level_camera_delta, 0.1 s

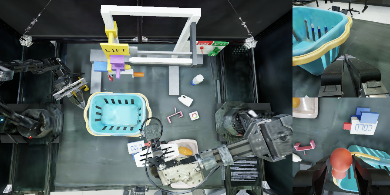R 51 708 -92, -8 97 24, -97 -1 -25, 36. L -261 799 79, 50 22 -84, -86 0 -51, 0. Camera 899, 3 99 14, 100 -3 0

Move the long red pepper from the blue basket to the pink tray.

R532513475500498500464 L500500500500500500500
